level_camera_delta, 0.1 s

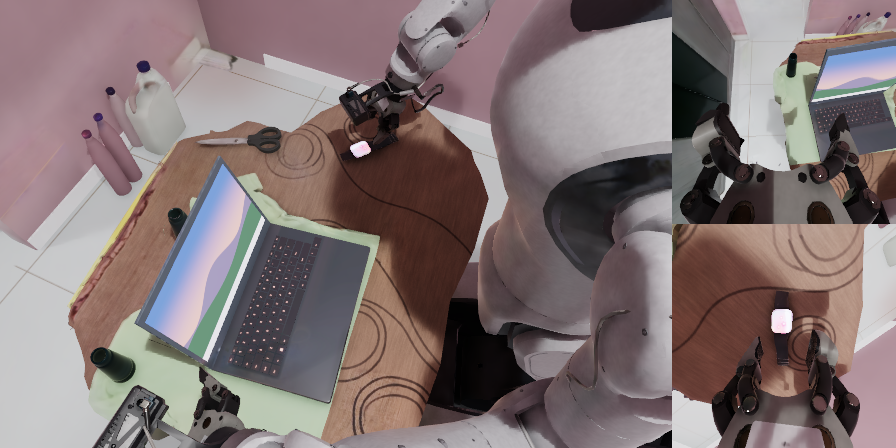R 73 815 725, -40 91 -11, -46 -9 88, 63. L -204 626 85, -72 60 35, 42 -2 91, 121. Camera 905, 0 86 51, 100 0 0

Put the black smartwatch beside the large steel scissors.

R507502500500500500499
